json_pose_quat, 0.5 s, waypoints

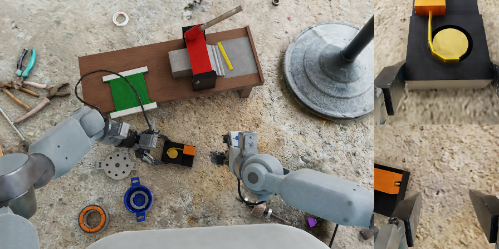R 355 -106 67, 38 24 -89, 7 -97 -23, 49. L 374 53 16, -16 -74 -65, -97 23 -2, 70. Camera 104 7 1197, 29 -2 -96, -5 -100 0
{"right": {"position": [0.355, -0.106, 0.067], "rotation": [0.122, -0.972, -0.011, -0.199], "gripper": 0.049}, "left": {"position": [0.374, 0.053, 0.016], "rotation": [0.323, 0.562, -0.714, 0.265], "gripper": 0.070}}

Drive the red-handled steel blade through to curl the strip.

{"right": {"position": [0.326, -0.179, 0.059], "rotation": [0.118, -0.929, -0.117, -0.330], "gripper": 0.046}, "left": {"position": [0.369, 0.059, 0.010], "rotation": [0.321, 0.567, -0.714, 0.256], "gripper": 0.029}}
